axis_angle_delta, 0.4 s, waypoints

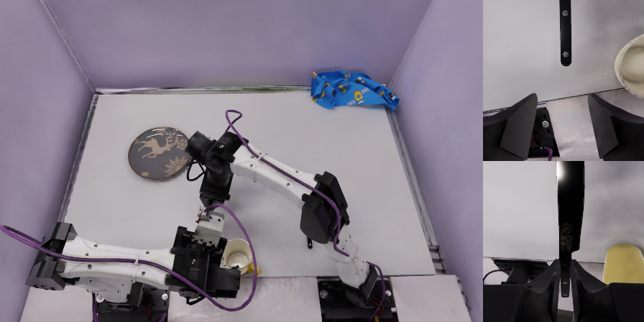R 222 91 124, 4 20 -98, -21 -96 -20, 13. L 80 122 144, 70 3 -72, -20 -95 -23, 58. Camera -160 3 980, 52 0 -85, -1 -100 -1

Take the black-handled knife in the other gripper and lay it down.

right position: -0.1 1.6 -0.3; rotation: 0.65 -0.16 -0.74 4.0; gripper: 0.0
left position: 3.4 0.9 -1.3; rotation: -0.04 -0.84 -0.54 9.9; gripper: 5.8
